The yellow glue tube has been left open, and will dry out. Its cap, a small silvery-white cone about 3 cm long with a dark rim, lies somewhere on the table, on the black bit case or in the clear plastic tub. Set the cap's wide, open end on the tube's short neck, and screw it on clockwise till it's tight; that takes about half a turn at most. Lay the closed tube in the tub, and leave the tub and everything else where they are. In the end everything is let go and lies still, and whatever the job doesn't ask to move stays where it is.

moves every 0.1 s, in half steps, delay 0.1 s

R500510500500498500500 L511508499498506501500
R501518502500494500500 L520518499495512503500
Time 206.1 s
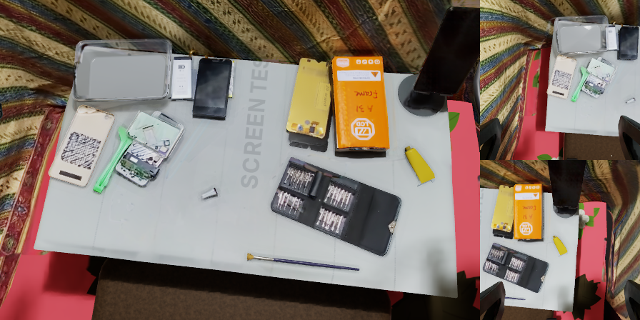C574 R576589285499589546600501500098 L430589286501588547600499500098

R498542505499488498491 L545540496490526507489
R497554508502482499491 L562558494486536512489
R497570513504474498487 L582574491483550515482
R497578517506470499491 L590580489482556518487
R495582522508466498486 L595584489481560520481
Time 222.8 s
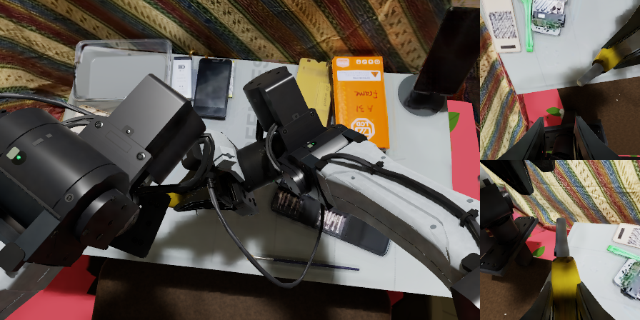C574 R479633271411530467472520594020 L465619266485599506595516475026

L534512515479432439500
L536508514479430439500
L536506514479430439500
L534506510478430442500
L530508507475430441500
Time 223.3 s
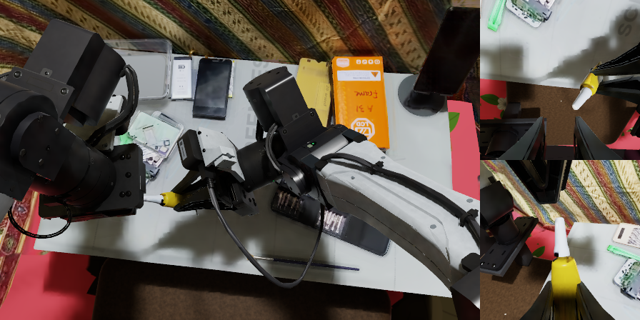C574 R479633271411530467472520594020 L467621269519598494596483521026

L529502506476432443500
L528496506479432444500
L527490505485446452500
L524486504491458460500
L522486505497476472500
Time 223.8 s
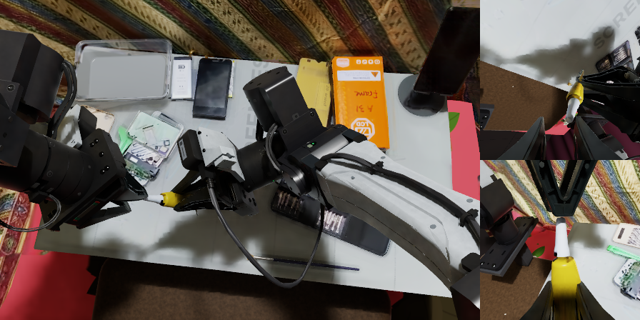C574 R479633271411530467472520594020 L469623270547588494573465559026

L517488503500486482500
L513488503503494487500
L509492500502496490500
L506492499503496492500
L506494499503496492500
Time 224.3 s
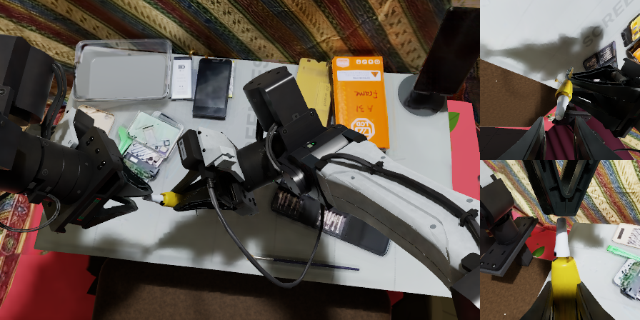C574 R479633271411530467472520594020 L471622271552585495568462562026

L504494500502498495500
L504496500
hold
hold
hold
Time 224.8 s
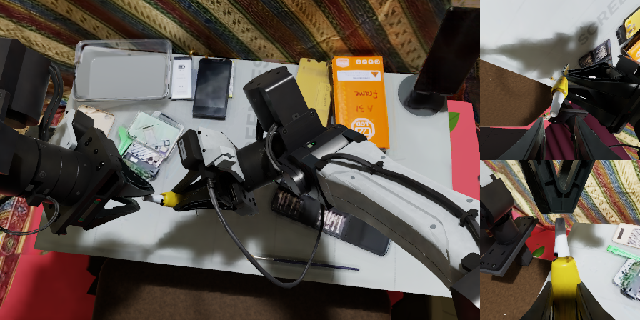C574 R479633271411530467472520594020 L471621270554584497567460563026

hold
hold
hold
hold
hold
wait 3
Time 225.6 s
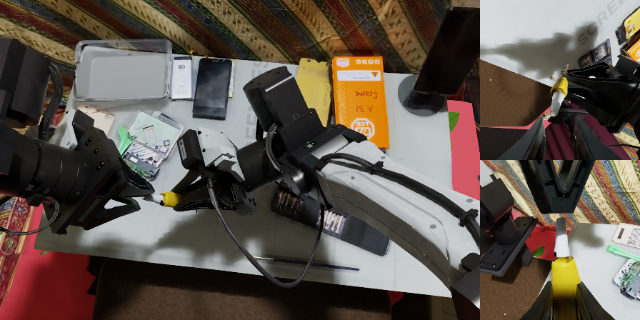C574 R479633271411530467472520594020 L471621270554584497566460563026

hold
hold
hold
hold
hold
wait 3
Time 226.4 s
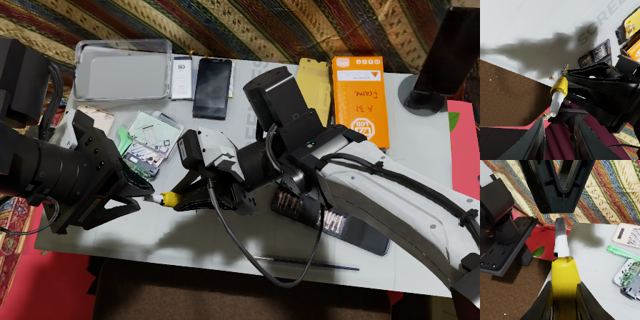C574 R479633271411530467472520594020 L471621270554584497566460563026

hold
hold
hold
hold
hold
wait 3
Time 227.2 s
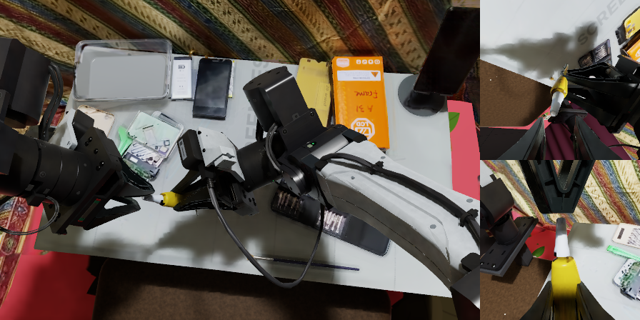C574 R479633271411530467472520594020 L471621270554584497566460563026

hold
hold
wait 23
R500500500500500500490 L497502499504498494500
L496504500508494489500
L496510502512492483500
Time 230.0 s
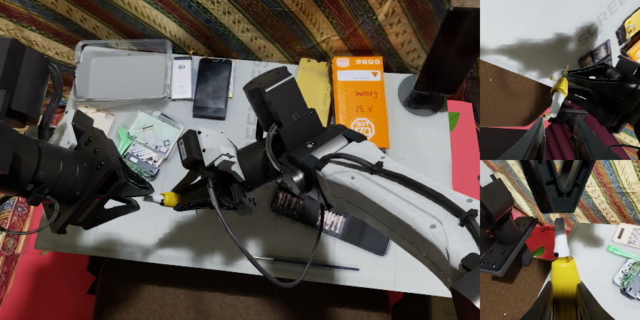C574 R479633271411530467472520594019 L471621271554584498565459564026

L500514500517492476500
L508514503516496479496
L516514505514500484500
L520508508513502489500
L517508507511502490500
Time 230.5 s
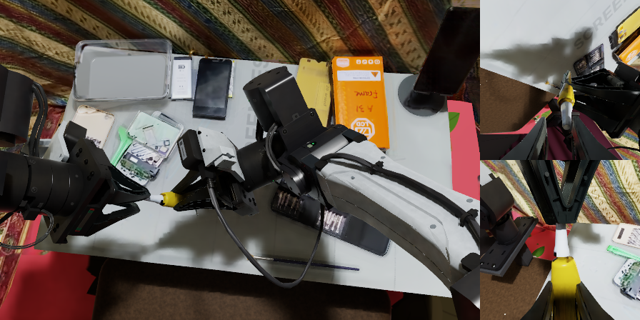C574 R479633271411530467472520594019 L470625271560580504559452565023

L513502505507502492500
L512500501505502493500
L511498499504502494500
L510500497504500494500
L510500497504500494500
